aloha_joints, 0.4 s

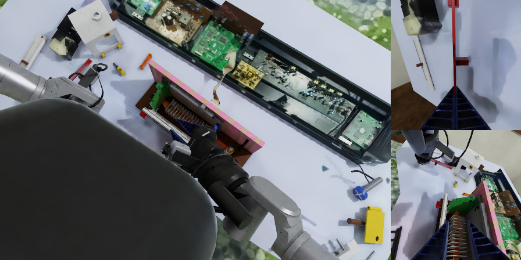R joints -35 -50 79 -111 0 8 -82, 249 53 185, 22 86 -45, 91 -2 41, 31. L joints -32 53 -89 -99 17 89 13, 170 421 48, 13 64 -76, -12 -75 -65, 3. Camera 145 -71 989, 15 10 -98, 54 -84 0
[-0.564, 0.926, -1.558, -1.725, 0.304, 1.547, 0.230, 0.03, -0.611, -0.880, 1.378, -1.942, -0.005, 0.144, -1.438, 0.30]

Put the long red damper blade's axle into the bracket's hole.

[-0.555, 1.264, -1.490, -2.260, 0.203, 1.360, 0.100, 0.00, -0.868, -1.109, 1.437, -1.877, -0.101, -0.171, -1.319, 0.31]
